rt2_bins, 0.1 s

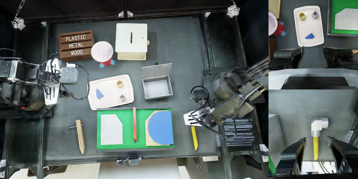R -154 -290 55, -1 0 -100, 5 -100 0, 51. L -11 212 220, -2 -37 -93, -100 -1 2, 42. Camera -168 -18 852, 21 -1 -98, -6 -100 -1

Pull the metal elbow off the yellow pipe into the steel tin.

0 128 128 120 128 128 129 56 122 121 134 108 143 140 95
